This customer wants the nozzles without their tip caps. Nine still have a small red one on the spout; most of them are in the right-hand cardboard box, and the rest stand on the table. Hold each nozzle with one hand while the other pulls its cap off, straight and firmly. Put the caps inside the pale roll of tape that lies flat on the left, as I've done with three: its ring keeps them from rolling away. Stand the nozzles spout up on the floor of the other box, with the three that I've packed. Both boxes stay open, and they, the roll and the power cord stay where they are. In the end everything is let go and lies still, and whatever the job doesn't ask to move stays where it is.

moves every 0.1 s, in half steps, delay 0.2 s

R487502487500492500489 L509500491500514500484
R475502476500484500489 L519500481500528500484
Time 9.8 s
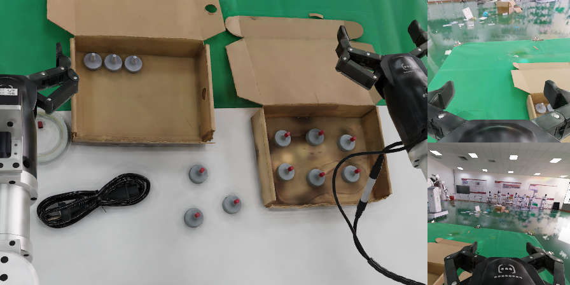C566 R606652366483524596598494519119e631614214 L473663344488531594401494489119e492613194

R466506460498480504479 L516504465500536498471
R459508451498478502484 L527504460500544498479
R446512439500474500479 L533508454498546500471
R440516432500474502486 L543512455498546502480
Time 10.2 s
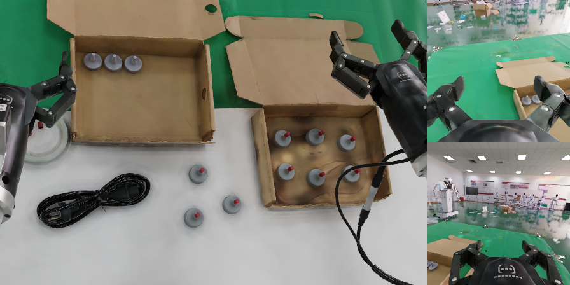C566 R598653359468524592594495534099e629614211 L481663338514530594401496516092e489612194

R440528428490476499479 L551514457494546502471
R440536428480476493485 L553516459490546503480
R436536428477474487479 L558516463486548507471
R436540430477472485485 L560520466483548509480
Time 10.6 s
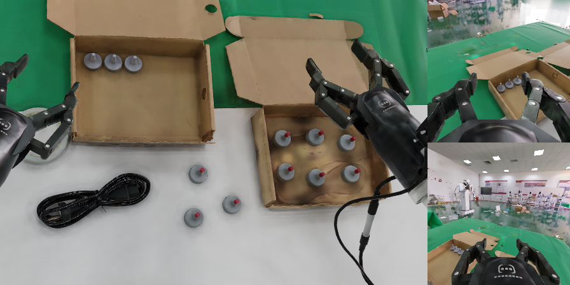C566 R586657345453530583587497550076e635610208 L492665329544534583412496548060e476609198

R457524453487480489491 L535510484492528506487
R463528458487482487485 L537512486494528508480
R455546447479478485487 L556522473489540509482
R450554441477472481484 L561520478487546513478
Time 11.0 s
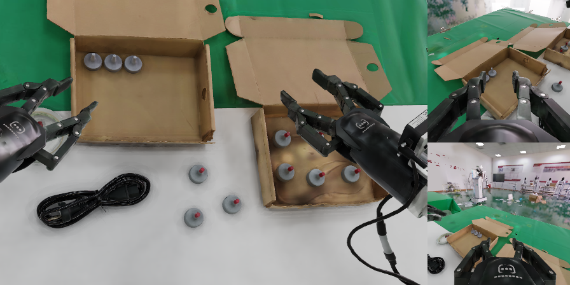C566 R577665334446546570579497562059e649604212 L502669323562543566428497569037e465605208

R455558447479474481490 L561524480487546513486
R455560449479474481494 L565520482491548515491
R455564447479474479500 L563522484493548516500
R459562451481476477500 L565520486495548516500
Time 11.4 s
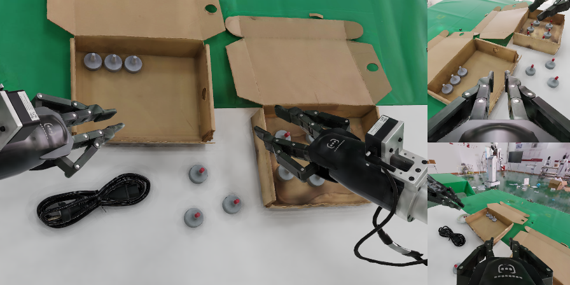C566 R568679321442565550564499576043e648606218 L514675317574556538455499589016e462602224

R457560451481476477500 L563520486495548516500
R462550460483476477500 L555514487497546516500
R468540468485476477500 L545512493497544516500
R477526481491482483500 L528508496499534514500
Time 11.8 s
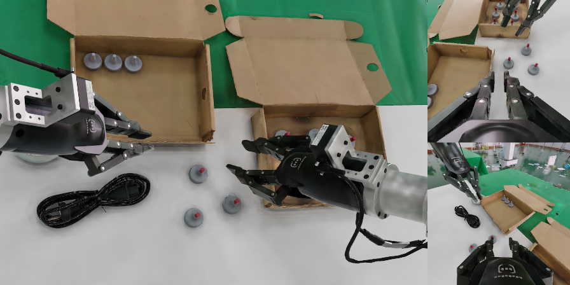C566 R561692311449580530550500587043e643611228 L527680313575565509488499599015e466600243

R483516489493486488500 L520502499499524510500
R492510494496492492500 L506502498500512504500
R494500502 L504498500
hold
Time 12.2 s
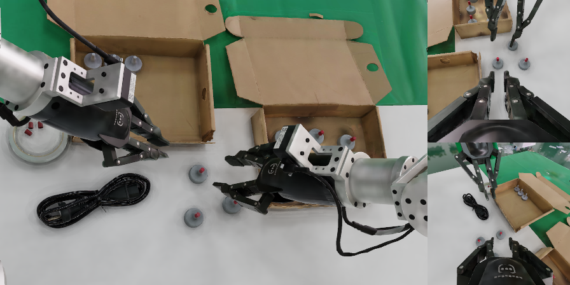C566 R558696308454587520541500591043e638613236 L531681312571570496507499600015e470597255

Le494492502
Le494492502
L494504500
hold
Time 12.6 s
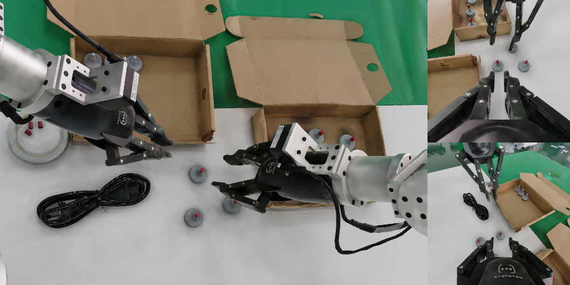C566 R558696307455587521541500591043e637614237 L531681311571570495507500600015e470596256

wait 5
R490524507
R479546513
R473558512
R473556512
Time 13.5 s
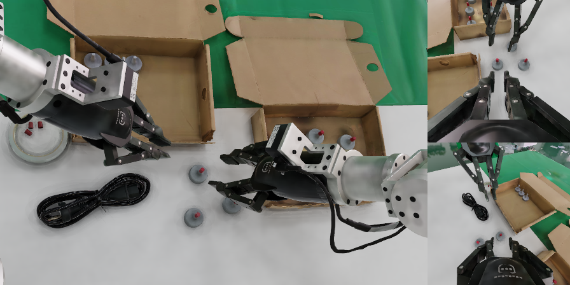C566 R555700309454587521541500591043e635615237 L531681311571570495507500600015e470596256

R479546511
R485534509
R492520507
R494512504
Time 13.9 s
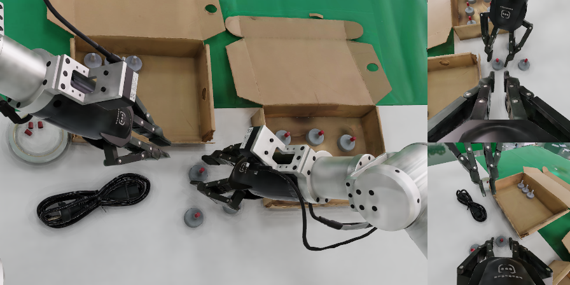C566 R551710311454587521541500591043e629616239 L531681311571570495507500600015e470596256

R500506504500500500460
R500502502500500500460
R502500502500500500470
R502500502500500500470
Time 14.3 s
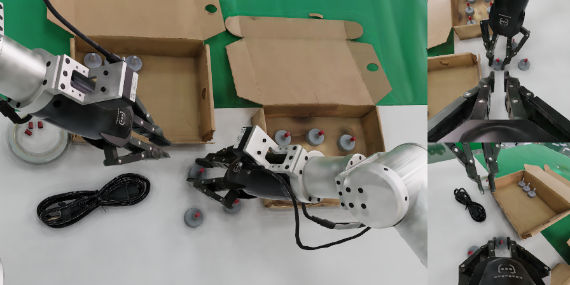C566 R550711311454587520541500591032e628617240 L531681311571570495507500600015e470596256

R502500502500500500470
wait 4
R502488500
R502476500
R498454502500494500490
R496440500500486500490
R474430506502478500490
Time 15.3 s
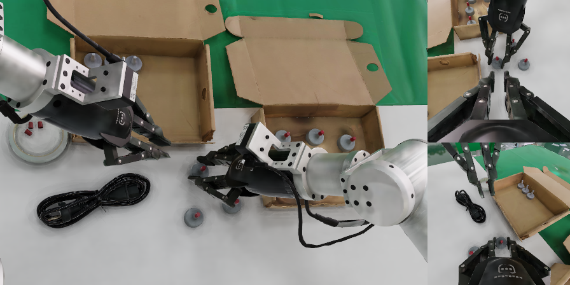C566 R550707310454587519539501592032e628616242 L531681311571570495507500600015e470596256

R452432505502472500490
R436456506502468502490
R433484508502468502490
R454502503500476498490
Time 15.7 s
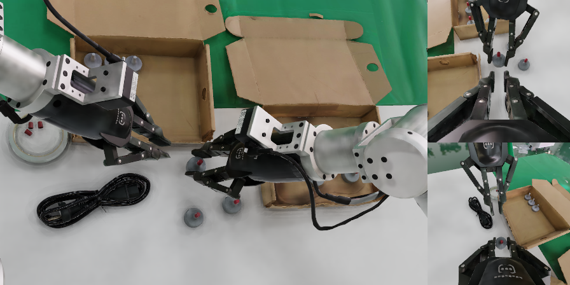C566 R542695311451586510521500598032e627614250 L531681311571570495507500600015e470596256

R466500502500482498490
R482500501500490500490
R494500502
hold
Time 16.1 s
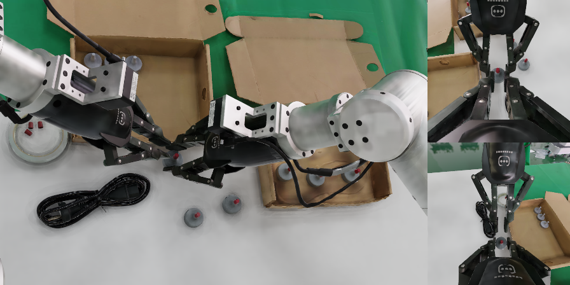C566 R535695312450587504508500600032e622613258 L531681311571570495507500600015e470596256

hold
hold
L514514501
L526528504
L530528498
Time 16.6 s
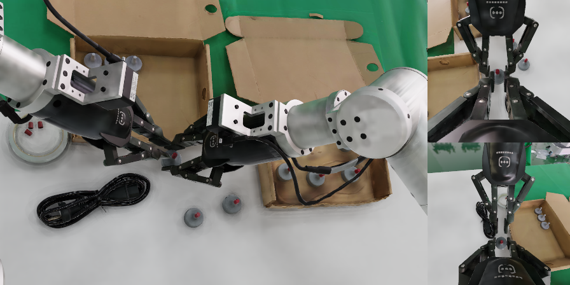C566 R535695311450587504508500600032e621613259 L531682312571570496506499600015e471596257

L522522495
L518518495
L516516495
L510512495
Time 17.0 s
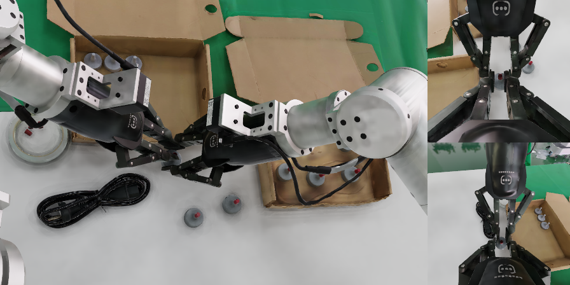C566 R535695312450587504508500600032e621613259 L536686312571570496506499600015e474598258

L506508496
L504504496
L504502496
L504502496
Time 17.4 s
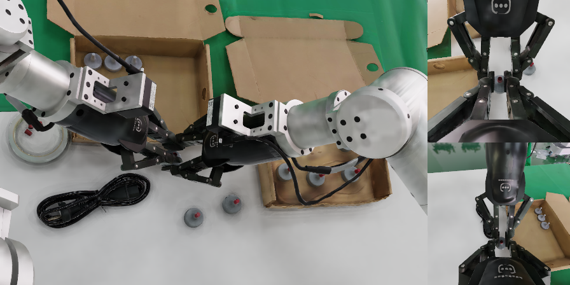C566 R535695311450587504508500600032e621613259 L537688312571570496506500600015e475598258

L502502496
L502502496e496494504
hold
L496504498
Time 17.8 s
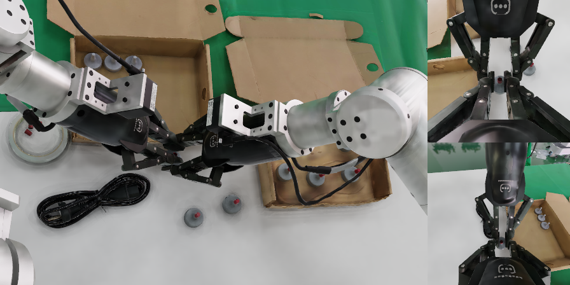C566 R535695311450587504508500600032e621613259 L538688312572570496506500600015e475598258

hold
hold
hold
hold
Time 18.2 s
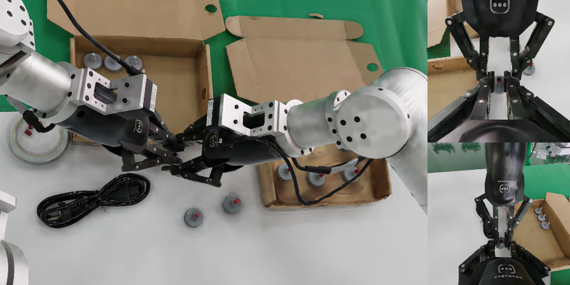C566 R535695311450587504508500600032e621613259 L538688312571570496507500600015e474598258

L502500498500502502486
L502500498500502502486
L504500500500500500492
L504500500500500500493
L504494502500500500493
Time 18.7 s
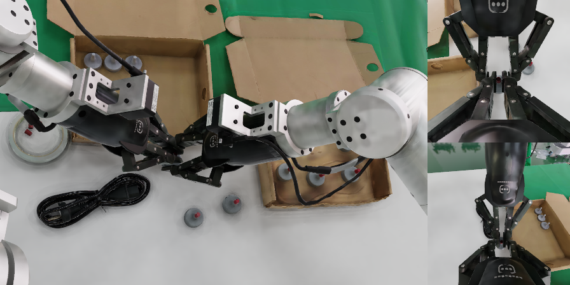C566 R535695311450587504508500600032e621613259 L537688312570571495507500600008e474597258

L504490500
L502478500
L504470500
R516504501 L494464502
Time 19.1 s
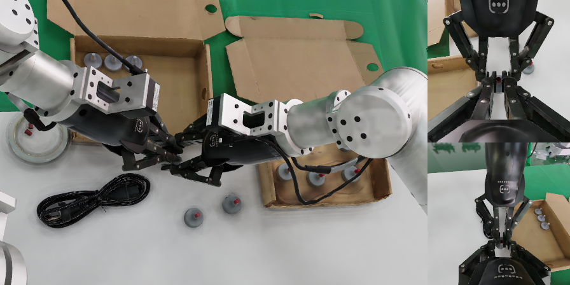C566 R534694312450586504507500600032e622613259 L537687312569572495507500600008e473597258

R526500506 L474470500
R522500533500514498490 L446482505500490500493
R510500559500526500490 L429490508500480498493
R495498584500538502490 L410512503498468500493
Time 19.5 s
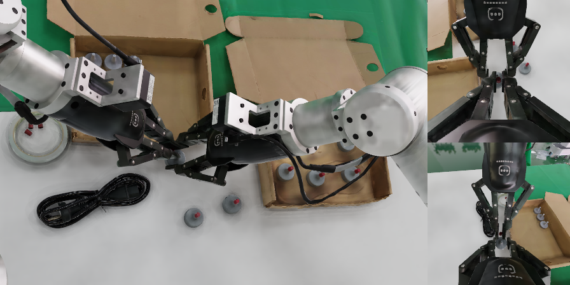C566 R538695314451587505511500599032e621613259 L533681312571571497505499600009e468596254

R494498600500548500490 L404522502500462500493e446496429
R488496601500556500490 L400526500500458500493e449496417
R488496601502562502490 L396532494498456502493
R486496599502562502490 L400528496498454502493
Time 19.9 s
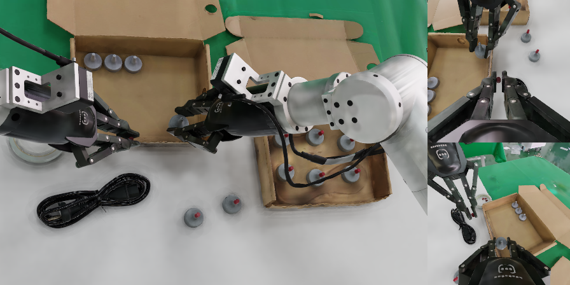C566 R537695333456587522544500590032e615613261 L514684315570570515479499598009e460595242

R488498597500562502490e436484530 L400528498498454502493
R487514589500556502490e437474540 L402532500498454500493
R491532584500550498490 L404538500498454500493
R493552544498540498490 L440558506498456500493
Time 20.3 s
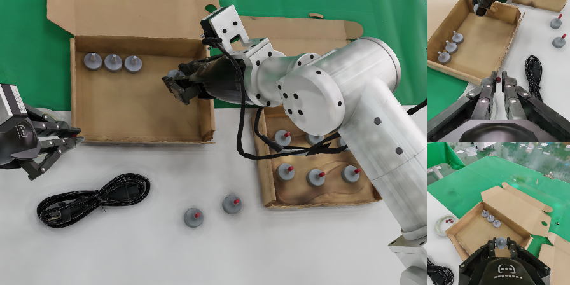C566 R536695354469586540579500561032e602611264 L494689316561570537449499586009e455595228

R495558514498530500490 L475572513498458500493
R502554498498516500490e483486515 L509566509498468498493
R500536502e497484522 L514554507500476498493
R503520514 L510536505500486500493
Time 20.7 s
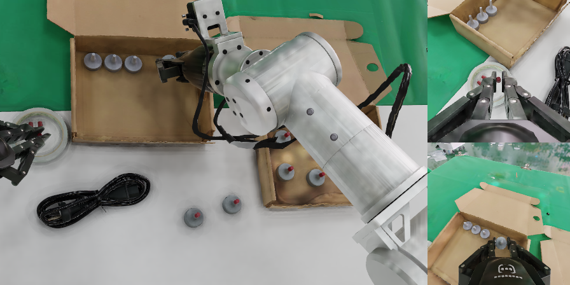C566 R534706359478587545591501541032e592607269 L486701319547571552426500567009e457599220

R503518512 L504526500
R498510508500500500514 L500512500500500500514
R504504508500500498509 L502504500500500498510
R502502504500500500507 L500498502500500498507
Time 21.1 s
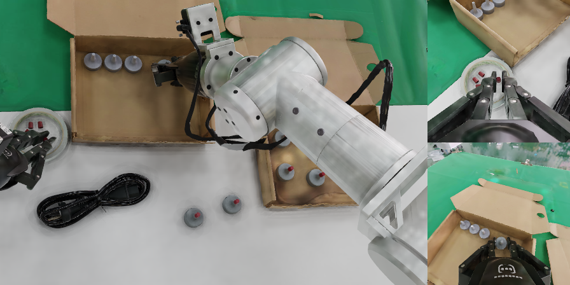C566 R534710361479587545591500542032e591604272 L487707320544571555423500563010e461602219

R502498506
R504500502
R504500502
R504500502
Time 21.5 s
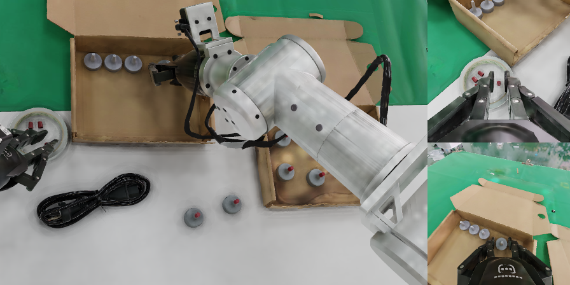C566 R533710361478587545591501542040e590603274 L487707320545571555423500563017e461603219

R504500502
R504500502
R504500502
R504500502
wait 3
R500478500 L498492498
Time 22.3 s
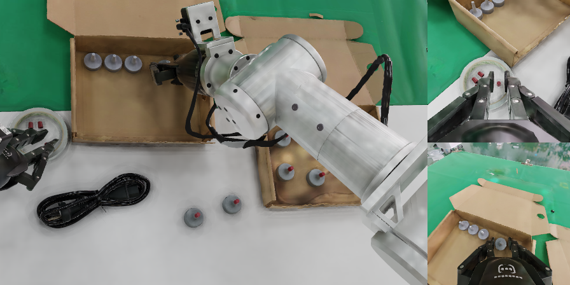C566 R534710361479587545591500542040e592603274 L487707320545571555423500563017e461602219

R500456498 L496484496
R503434480 L491470489
R509422458 L487460485
R519440417502490500500e594534464 L481448477
R525464383502478502500e613534451 L478442469
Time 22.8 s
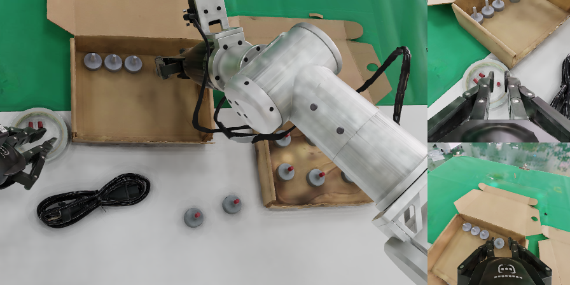C566 R536698358480587545591500542040e601607270 L486701319545570555422500563017e458599215

R539494360498464498500 L478450469
R537500358498456500500 L480462473
R538502362500452500500 L487474479
R543504360500450500500 L489482485
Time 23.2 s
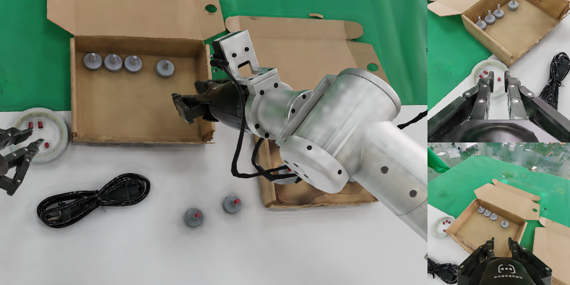C566 R543693334470587540579500561040e623610261 L482690314545570555423500563017e452592209

R540504362500448502500 L496492492
R542506362500448500500e599462448 L498500496
R539510382498452500500e576462463 L500502496
R528514398498458502500 L500502496
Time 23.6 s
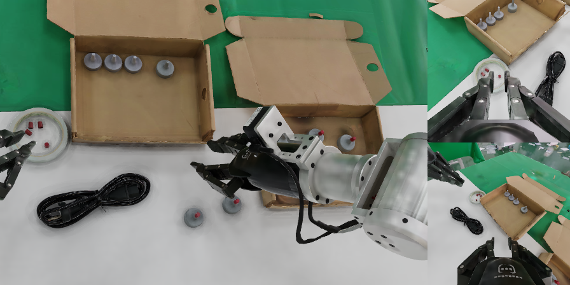C566 R552694307457587526550498586040e645605253 L480688312545570555423500563017e450589207

R526514435500466500500
R517516445498472498500
R509506481500486498500
R504502494
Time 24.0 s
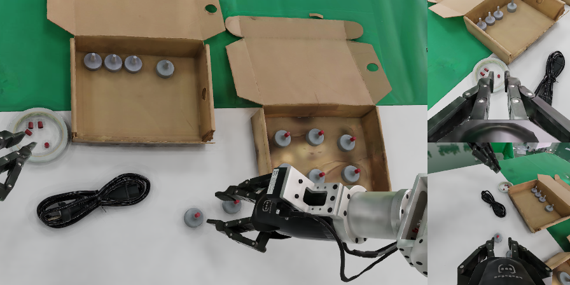C566 R556696290452587513526500597040e655599249 L481688312545570555423500563017e450589207

hold
hold
hold
R490524501
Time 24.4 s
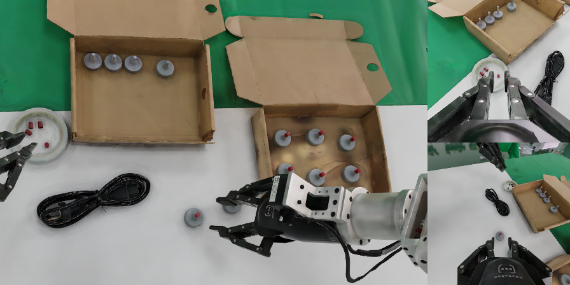C566 R556696290452587512524500597040e655599250 L481688312545571555423500563017e450589207

R480546505
R470554504
R468556504
R474546502
R480534501
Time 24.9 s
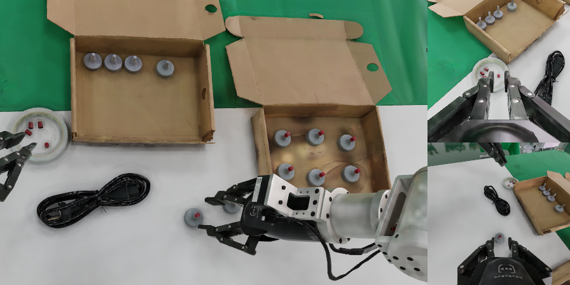C566 R552706291452587512524500597040e650603251 L481688312545571555423500563017e450589207

R488520503
R490510501
R494504502502500502461
R494502500502500502461
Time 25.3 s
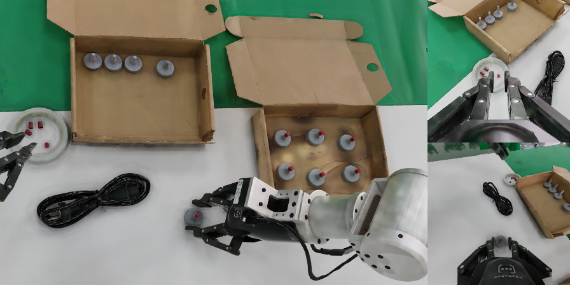C566 R549711292452587512524500597040e646606251 L481688312545571555423500563017e450589207

R498502496500500500470
R500502496498500500470
R498502496498500500470
hold
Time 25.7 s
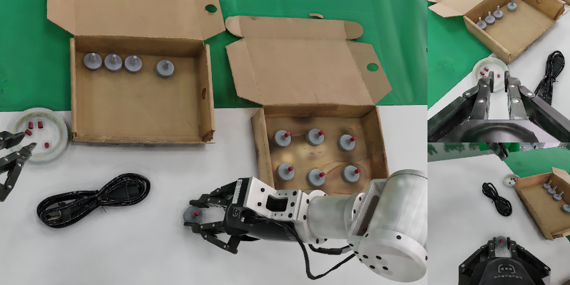C566 R549711292451586512524500597032e646606251 L481688312545571555423500563017e450589207

hold
R500490498 L522498501500510500496
R500478498 L544496501500522500500
R498454506502498500490 L574492504502536500500
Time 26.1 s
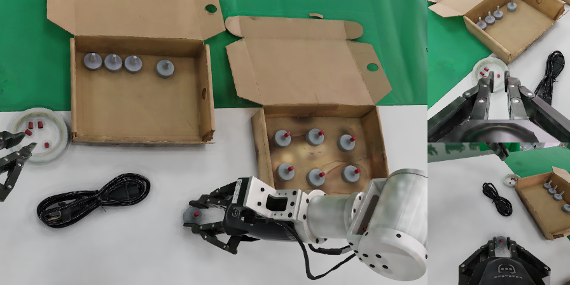C566 R549711291452587512524500597032e646606252 L482688311546571553424500565016e450590209

R495438512502496500490 L592492506500544500500
R484428535502492502490 L614488509500552500500
R477426557502490502490 L624486512502556498500
R469452586504488500490 L629482514502556498500
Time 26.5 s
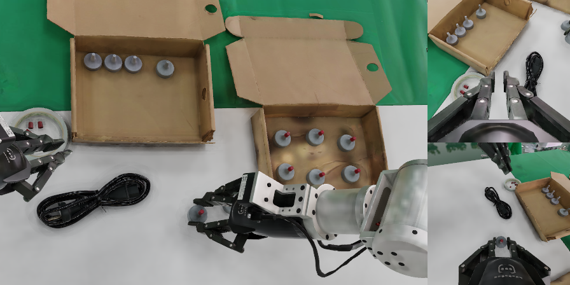C566 R548701292452587509521501598032e646603256 L499688310559572536447500585014e453593220

R460480596504488500490 L628484512502554498500
R459496580502490500490 L609484513502552498500
R459500556500490500490 L590488509500550500500
R462500528500492500490 L560490510500540500500
